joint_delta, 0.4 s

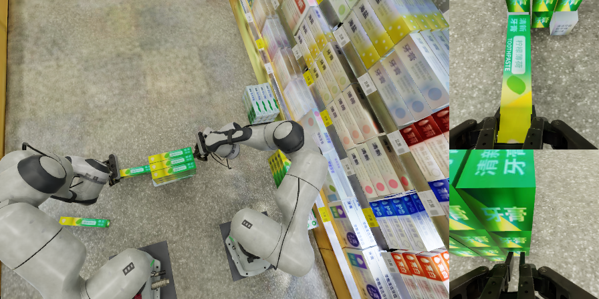R joints 134 -80 -145 -112 -12 166 -110, 481 -112 77, -2 63 -78, 100 2 -1, 12. L joints 29 62 -14 -117 -29 171 139, 470 304 68, 1 -31 -95, -100 -2 0, 38. Camera 101 -24 1317, 28 -21 -94, -26 -96 13

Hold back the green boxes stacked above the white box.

R500500500500500500500499 L493515479501492506488462
